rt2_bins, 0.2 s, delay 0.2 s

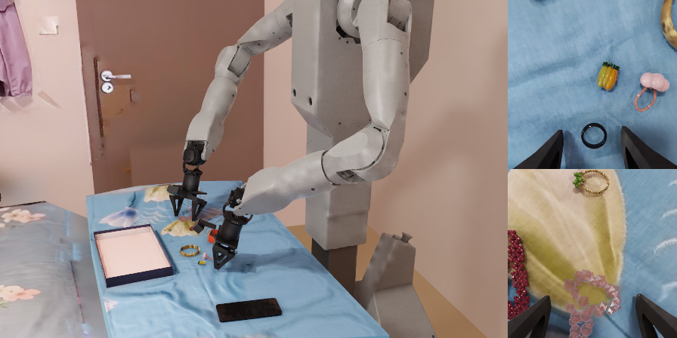R 469 -212 18, 26 22 -94, 64 -77 0, 70. L 455 143 19, 32 -13 -94, -39 -92 0, 47. Base. Camera 885 1667 885, -31 -89 -34, -94 33 0

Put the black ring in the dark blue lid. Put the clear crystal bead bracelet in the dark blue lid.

0 128 129 125 128 128 128 54 128 128 127 128 128 128 118 128 128 128
